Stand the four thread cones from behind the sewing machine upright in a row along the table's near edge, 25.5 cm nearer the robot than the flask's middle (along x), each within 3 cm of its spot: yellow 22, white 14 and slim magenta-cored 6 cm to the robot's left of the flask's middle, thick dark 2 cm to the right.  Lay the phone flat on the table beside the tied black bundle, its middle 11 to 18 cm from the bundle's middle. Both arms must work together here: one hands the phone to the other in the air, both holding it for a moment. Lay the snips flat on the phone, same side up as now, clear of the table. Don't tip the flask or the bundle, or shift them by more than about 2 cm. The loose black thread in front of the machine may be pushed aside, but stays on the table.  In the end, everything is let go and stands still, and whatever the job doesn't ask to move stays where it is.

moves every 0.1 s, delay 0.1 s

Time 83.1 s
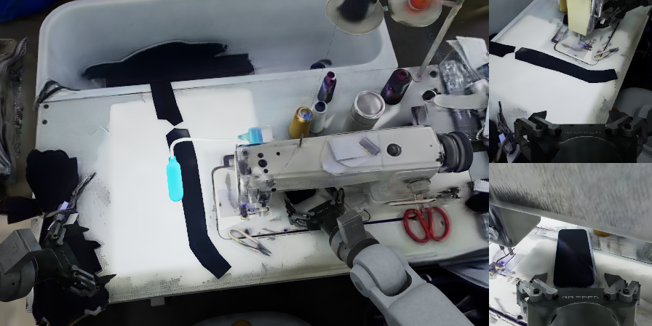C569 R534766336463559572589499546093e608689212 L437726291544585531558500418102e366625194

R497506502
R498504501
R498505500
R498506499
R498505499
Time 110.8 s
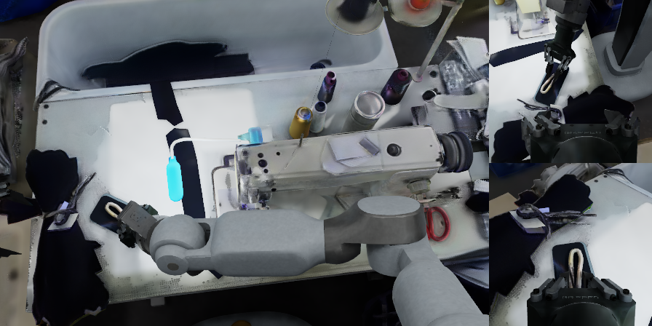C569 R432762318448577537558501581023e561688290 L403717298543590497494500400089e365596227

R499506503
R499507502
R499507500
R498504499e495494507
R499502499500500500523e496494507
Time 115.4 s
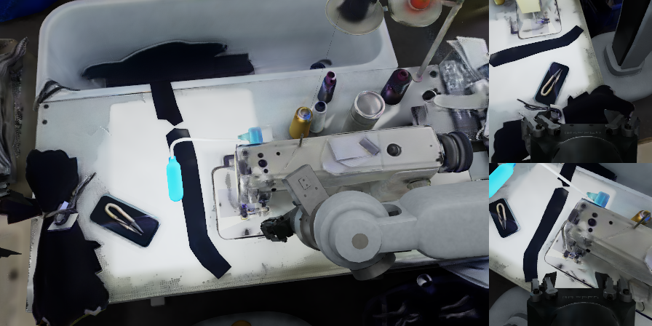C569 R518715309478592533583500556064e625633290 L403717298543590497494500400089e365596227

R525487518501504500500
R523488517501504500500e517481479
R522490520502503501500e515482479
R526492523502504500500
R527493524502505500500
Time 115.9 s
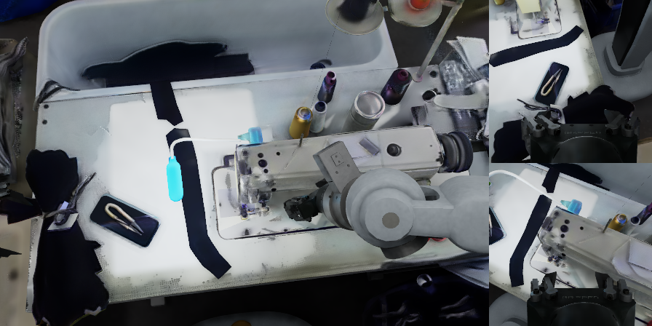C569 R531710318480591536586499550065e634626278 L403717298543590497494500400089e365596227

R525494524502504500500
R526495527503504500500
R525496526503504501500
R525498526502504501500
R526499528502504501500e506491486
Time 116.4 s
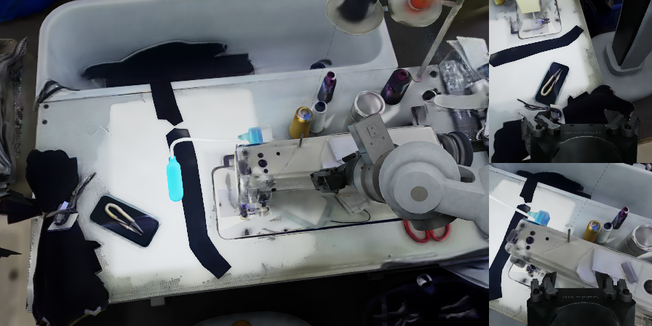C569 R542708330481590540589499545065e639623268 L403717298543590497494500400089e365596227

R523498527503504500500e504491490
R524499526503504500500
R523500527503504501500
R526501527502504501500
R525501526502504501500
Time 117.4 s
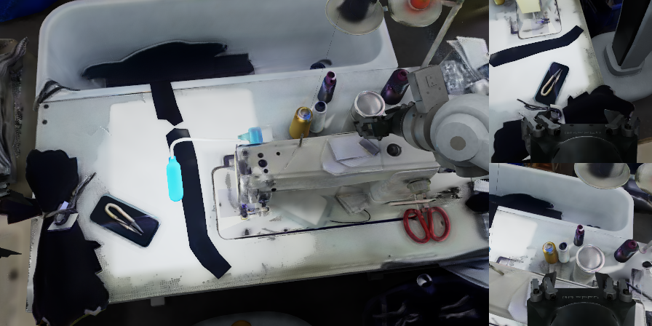C569 R562708354483585549594499535065e642621260 L403717298543590497494500400089e365596227

R527499530503504500500
R516499519502503501500
R516501519502503501500
R519502523502502501500
R524504525502503500500
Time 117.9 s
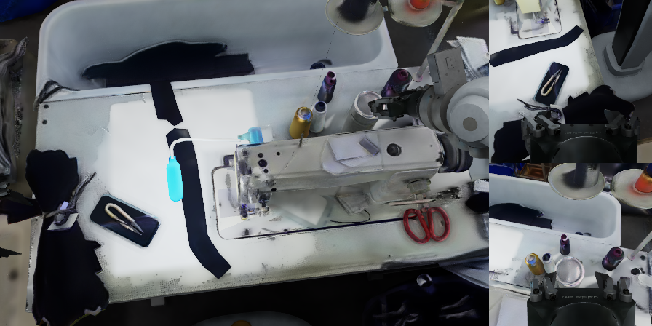C569 R573709366484583554595499530065e641620261 L403717298543590497494500400089e365596227

R524506525
R524508525501502500500
R520506520
R519510519e496493511
R520513522e494492516
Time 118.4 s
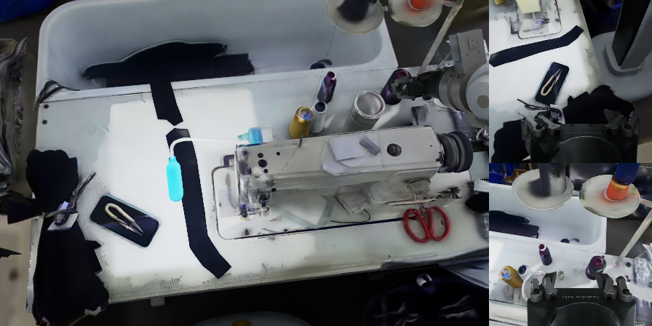C569 R582712377485582555596499527065e640619265 L403717298543590497494500400089e365596227

R518508517
R516510515499499499500
R514515516499497500500
R518522515498497499500
R517526511496496498500
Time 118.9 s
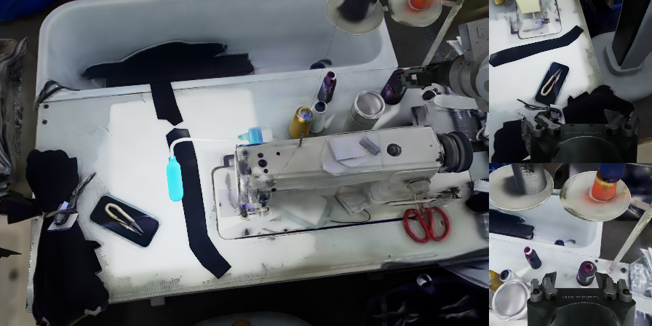C569 R590719385484583553595499531065e637618272 L403717298543590497494500400089e365596227

R513527510496495498500e488496524
R512526509496495498500e487496523
R510516505498497498500
R508512505499498499500
R505515503497496500500
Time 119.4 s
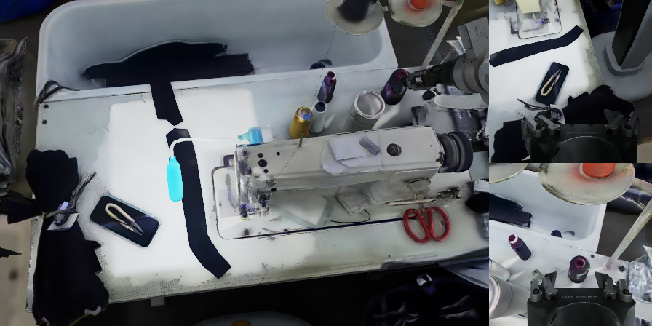C569 R594729389482586548593499537065e633618280 L403717298543590497494500400089e365596227

R506515503497497499500e490497516
R506511505499498499500e491496514
R503506502
R503504502499499499500
R502505502
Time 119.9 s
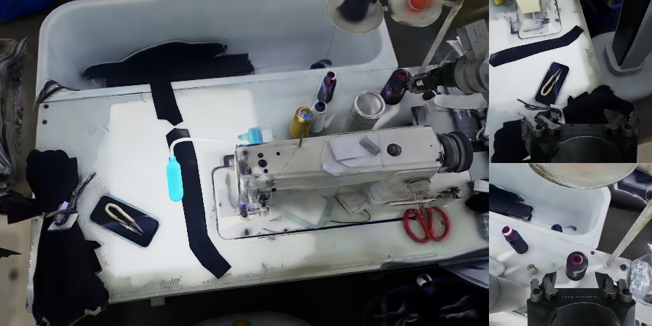C569 R596734390480587545591499541065e630617285 L403717298543590497494500400089e365596227

R502506502499498499500
R502507501
R502506502499498500500
R502506501e493496510
R502504501e494494508
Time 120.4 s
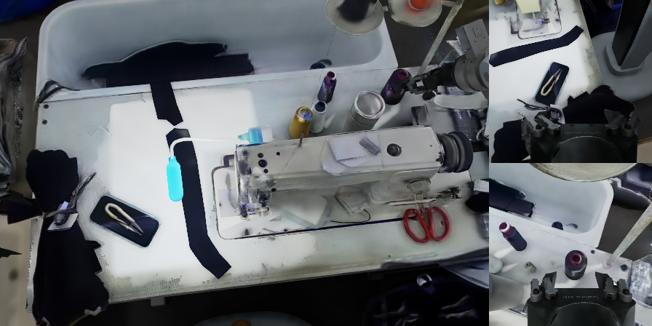C569 R597738391479588543590500543065e628618287 L403717298543590497494500400089e365596227

hold
R499499501
R499498501
R499498501
R500499501
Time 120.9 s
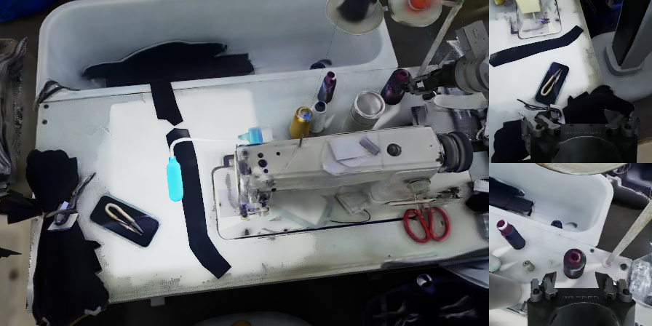C569 R598738391480588543590499544065e626617289 L403717298543590497494500400089e365596227

hold
hold
R497511506
R494521512
R492529514
R494530515
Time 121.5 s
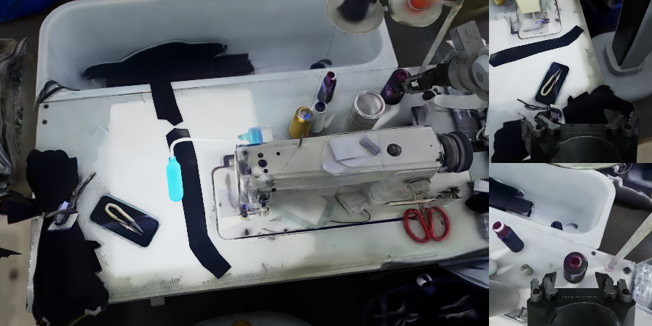C569 R595744395479588543590500544065e622620294 L403717298543590497494500400089e365596227

R496525512
R498519509
R500509505500500499461
R500503502500500499461
R501500501500500500471
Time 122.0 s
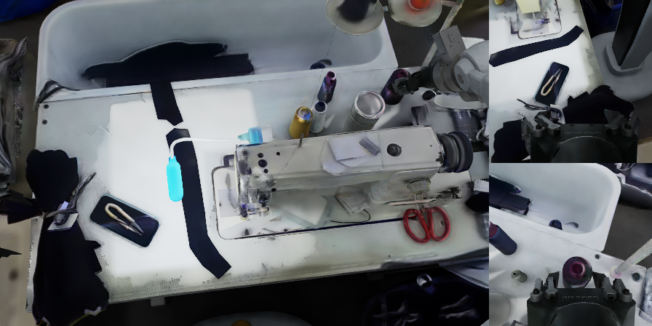C569 R594752398480588543590499544046e617626299 L403717298543590497494500400089e365596227

R501500500500500500481
R501500500500500500481
R501500500500500500481
R502490497
R504480493
R505473493
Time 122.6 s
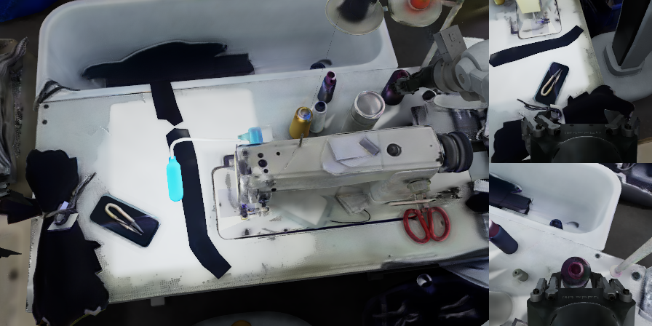C569 R594750397480588542590500544046e618625298 L403717298543590497494500400089e365596227

R504474492
R501484495
R501494499
hold
hold
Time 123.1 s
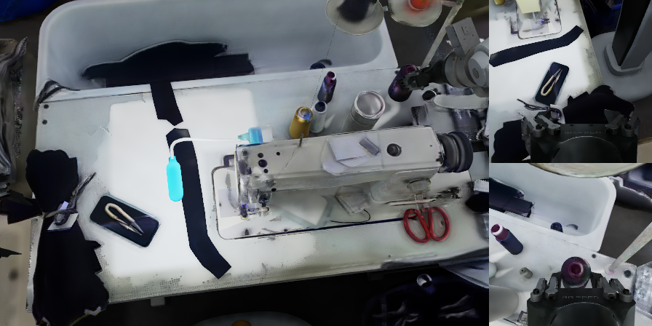C569 R595742395480588543590500544046e624618292 L403717298543590497494500400089e365596227

hold
R500487496502497501490
R499474492504494503490
R498457489507492506490
R496448486508490507490
R495444485509489507490
R494444485509488507490
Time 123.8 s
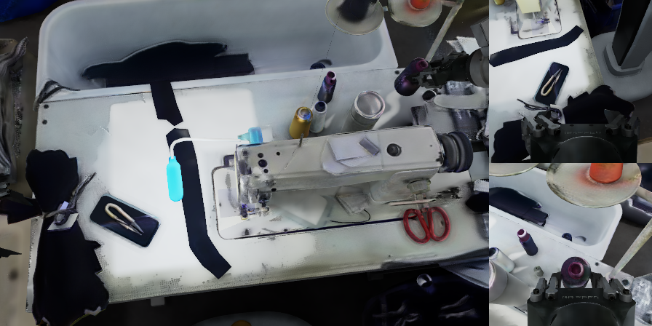C569 R595723389466581547582501558046e632613279 L403717298543590497494500400089e365596227

R493448480508489507490
R494451477508490506490
R492459471506491505490
R490464468505491504490
R489471467503492503490
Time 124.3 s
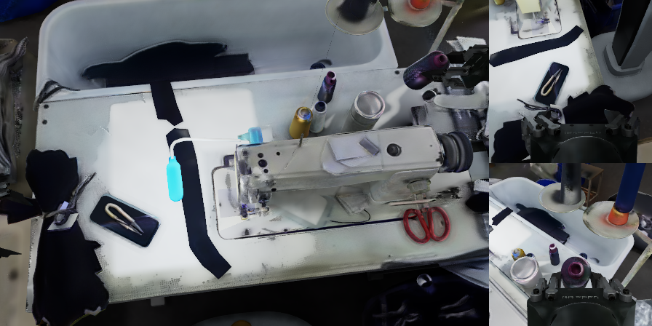C569 R593703378452573548570500571046e641613261 L403717298543590497494500400089e365596227

R490476469502494502490
R492484480502496501490
R491486478502497501490
R490487471501496500490
R491489479500497501490
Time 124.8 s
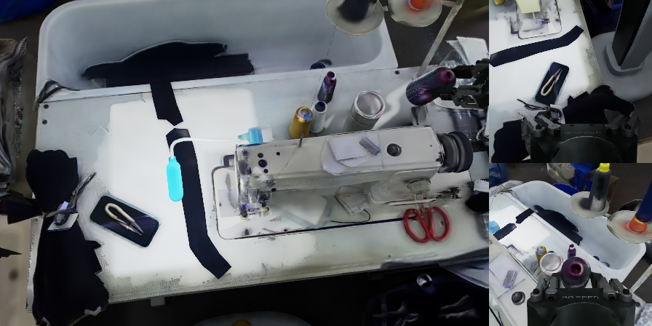C569 R590695364447572545564499577046e645620245 L403717298543590497494500400089e365596227

R491489479500497501490
R492490471500496500490
R492493478
R491493479501498500490
R491494471500497498490e498509475
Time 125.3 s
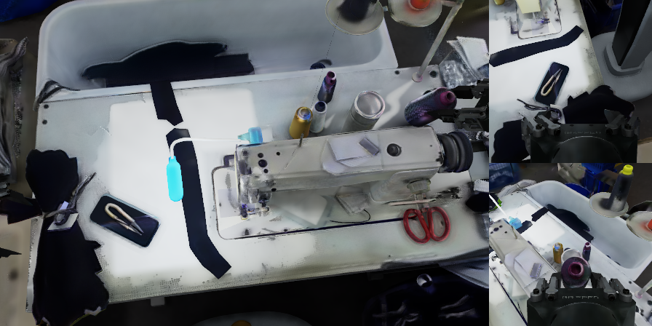C569 R587692352445572542560499580046e645628233 L403717298543590497494500400089e365596227

R491494473e498505478
R492496472499497499490
R492497466498497499490
R491496468499497499490
R491500469499497498490
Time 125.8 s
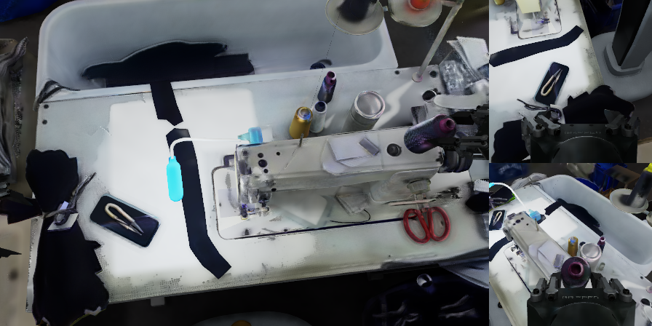C569 R584690337445574538556499583046e644632221 L403717298543590497494500400089e365596227

R491503466499497498490
R490504464498497498490e494496472
R492511466498497498490e494490475
R493518467498497497490
R495522467497498497490
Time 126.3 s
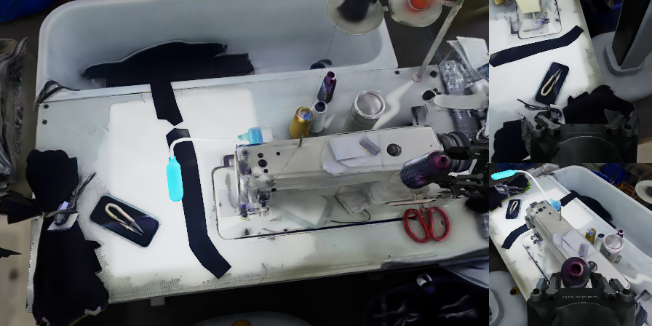C569 R581694319447578533552499586046e641632209 L403717298543590497494500400089e365596227

R495513479499498498490
R497519485499498498490e499487494
R499528486498499497490e501483498
R499535482496499496490
R497523488498498498490
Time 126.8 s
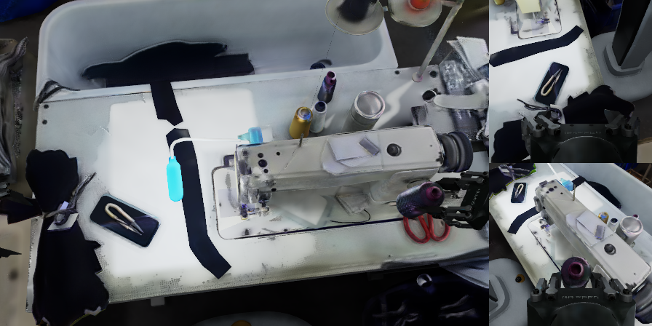C569 R580705311451582530550499586046e640629204 L403717298543590497494500400089e365596227

R498523492498499499490
R501530496499499497490
R502535494498499497490e506488515
R501535494497500497490e507487518
R502537493497500497490
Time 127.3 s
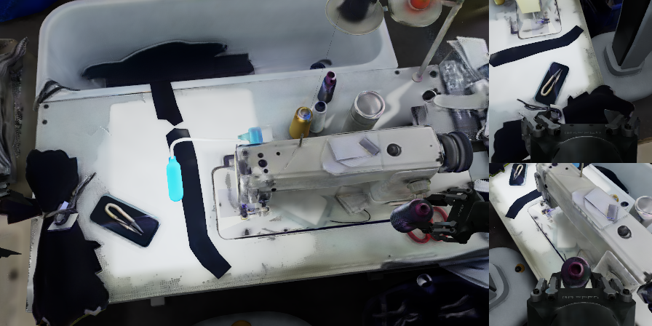C569 R581721308455585527549498587046e642625209 L403717298543590497494500400089e365596227

R501529494498499498490
R502530494498500498490
R502534496498500498490
R500524495
R501522496498499498490
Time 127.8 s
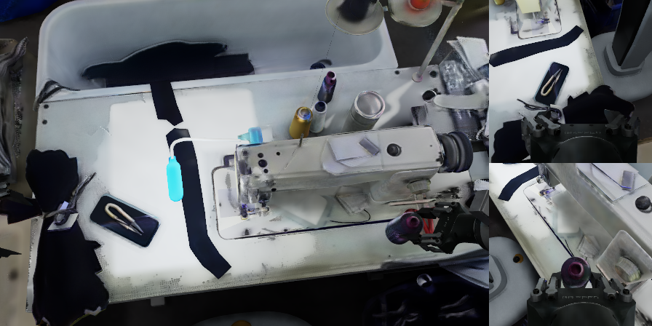C569 R582734306458587525549499587046e644623217 L403717298543590497494500400089e365596227

R501525499
R500521497
R501517497
R500516499
R500516498e502495519
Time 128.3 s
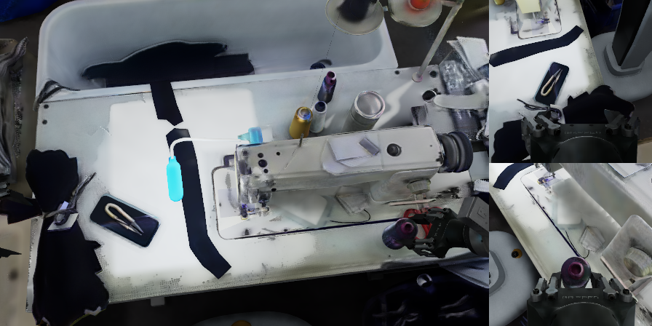C569 R582745306459588524548499587046e645622225 L403717298543590497494500400089e365596227

R500513499e502496517
R500508499
R500506500
R499506500
R499507500
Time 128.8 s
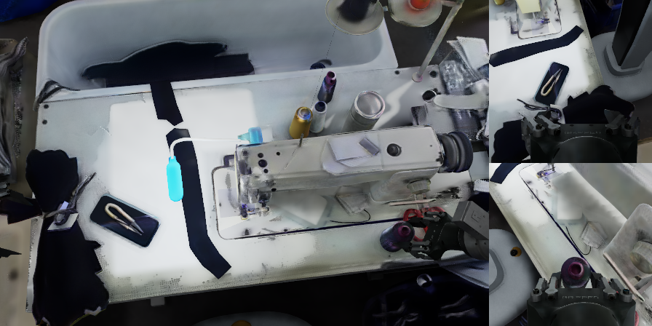C569 R582749306459588523548499588046e646621231 L403717298543590497494500400089e365596227

R499507499
R500507499
R500506499
R500503500500500500521
R499501500500500500521
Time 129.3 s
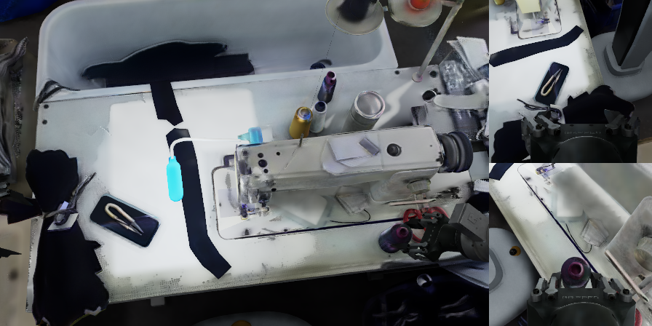C569 R582752306459588523548499588048e646621234 L403717298543590497494500400089e365596227

R499500500500501500517
R499500500500500500505
hold
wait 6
R501488499
R501476499
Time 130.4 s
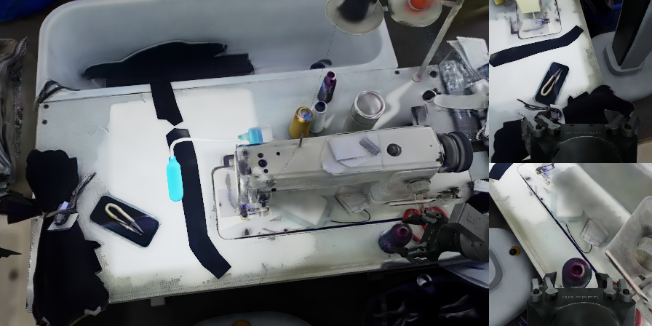C569 R582751305459588523548500588065e645621233 L403717298543590497494500400089e365596227

R497460505502504501500
R492451508503506503500
R483446511505508505495
R479445514506510506495
R476449514506510506493e493499474
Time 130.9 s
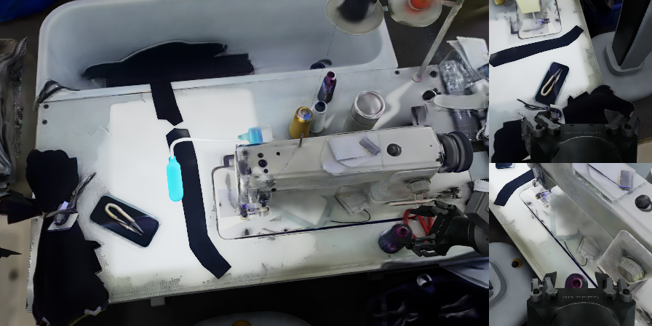C569 R579731307458586529556499583063e644622215 L403717298543590497494500400089e365596227

R478454516505510506495e495498482
R481465516504509504494
R485472519504509503500
R486477521503508503500
R488481523503507502500e505497516
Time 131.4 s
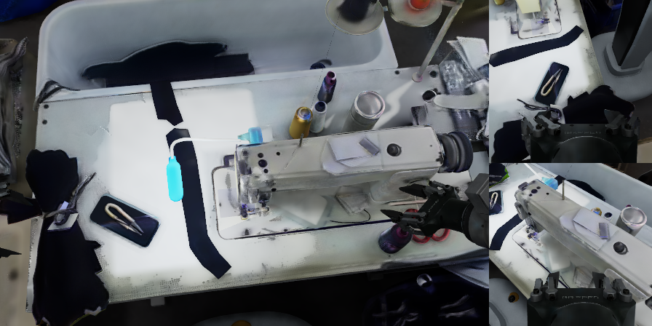C569 R569713315457580542569500572055e642623209 L403717298543590497494500400089e365596227

R489486523503506501500e507493523
R490491520502505501500
R491493520501505501500
R492493522501506500500
R492494523501506500500
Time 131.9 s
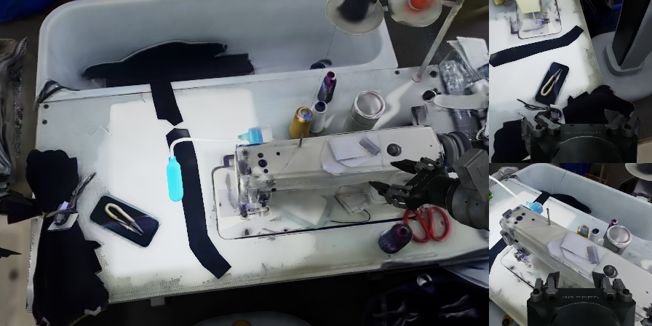C569 R563706327461577550578499562055e644623220 L403717298543590497494500400089e365596227

R492496522501505501500
R493497524501505500500e503494532
R495498526501505500500e502494534
R493499526501505500500
R495500527500506500500
